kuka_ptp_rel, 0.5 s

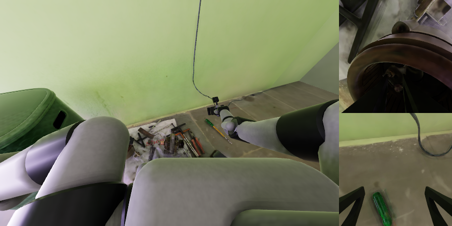R joints -28 0 24 -41 -27 18 -14, 688 -339 154, 73 -13 -67, 3 -98 22, 89. L joints -2 74 -30 -96 -21 1 -43, 386 403 78, 13 -7 -99, -99 2 -13, 21. Torso joints 14. Base. Camera 61 61 750, 70 0 -71, 0 -100 0

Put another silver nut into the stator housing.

L: PTP_REL {A1 -1.67, A2 6.35, A3 -1.09, A4 -7.75, A5 4.92, A6 2.45, A7 0.00}
L: GRIP(19.7)
